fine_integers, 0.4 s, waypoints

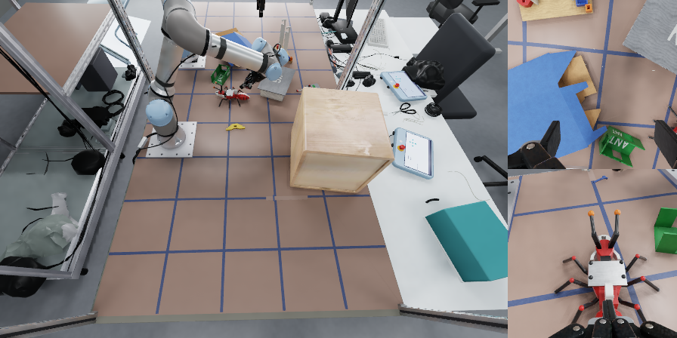R 392 -64 109, -69 12 -71, 17 99 0, 0. L 500 265 347, -3 -4 -100, 11 -99 3, 89. Camera 421 -1124 993, 3 49 -87, 100 -3 2
39176,-6362,10861,-2023,-23521,-827,0,50033,26532,34725,31003,1641,-488,8860

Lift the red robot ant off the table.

37991,-5732,9061,-1973,-23537,-787,4039,50032,26528,34727,31002,1640,-488,8860
